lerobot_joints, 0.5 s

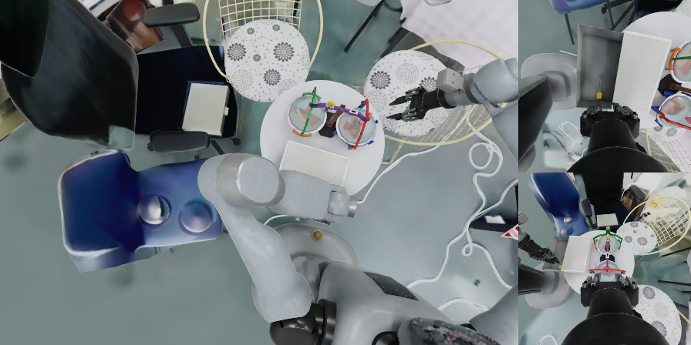R joints 50 67 -86 62 58 -28 -66, 603 -22 269, 1 41 -91, 100 -5 -1, 44. L joints 117 59 -64 -130 95 -33 5, 307 80 97, 13 -20 -97, 99 3 12, 32. Camera 221 327 1141, 12 2 -99, 20 -98 0
{"right_j1.pos": 49.8, "right_j2.pos": 67.4, "right_j3.pos": -86.3, "right_j4.pos": 61.9, "right_j5.pos": 58.2, "right_j6.pos": -27.8, "right_j7.pos": -65.7, "right_grip.pos": 44, "left_j1.pos": 117.2, "left_j2.pos": 59.1, "left_j3.pos": -63.8, "left_j4.pos": -130.3, "left_j5.pos": 95.2, "left_j6.pos": -32.7, "left_j7.pos": 5.0, "left_grip.pos": 32}

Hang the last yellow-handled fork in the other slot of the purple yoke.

{"right_j1.pos": 49.8, "right_j2.pos": 67.4, "right_j3.pos": -86.3, "right_j4.pos": 61.9, "right_j5.pos": 58.2, "right_j6.pos": -27.8, "right_j7.pos": -65.7, "right_grip.pos": 44, "left_j1.pos": 116.8, "left_j2.pos": 72.8, "left_j3.pos": -61.2, "left_j4.pos": -126.1, "left_j5.pos": 91.2, "left_j6.pos": -30.2, "left_j7.pos": 0.9, "left_grip.pos": 32}
